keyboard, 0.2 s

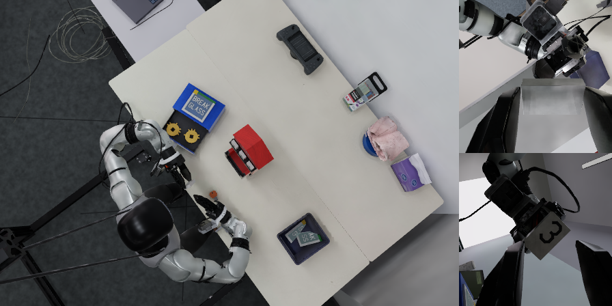R -104 1312 43, -73 -43 53, 41 -90 -17, 34. L -143 1291 94, 50 30 -81, 29 83 48, 43. Camera 1504, 0 99 15, 100 0 0

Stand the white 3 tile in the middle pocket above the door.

R> d4 r8 s4 k3 q1 j7 L> d4 r3 s6 i6 e3 l4 x13
